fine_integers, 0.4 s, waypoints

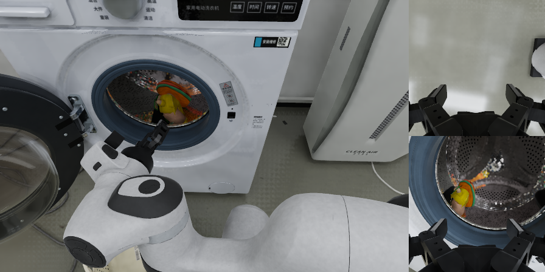R 165 -552 465, -28 -90 -34, -71 -5 70, 85. L 322 250 323, -3 -1 -100, -100 -1 3, 85. Camera 107 -134 953, -11 -62 -78, -98 18 0
16465,-55176,46470,16779,-9474,2903,8491,32221,24993,32265,22137,-21963,-219,8496

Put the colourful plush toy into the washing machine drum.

done
